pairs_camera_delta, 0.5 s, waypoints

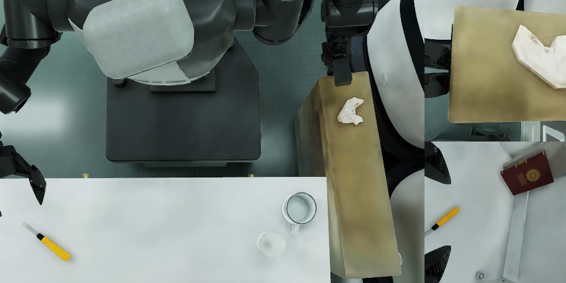R -444 166 1193, 22 85 47, -96 28 -4, 92. L 391 -210 1604, 22 35 91, -97 13 18, 2. Camera 1426, 0 -15 -99

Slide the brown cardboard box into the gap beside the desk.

L: position x=+2 y=+14 z=-6 rotation rx=-1.1 ry=-0.1 rz=+0.6 grip=+1
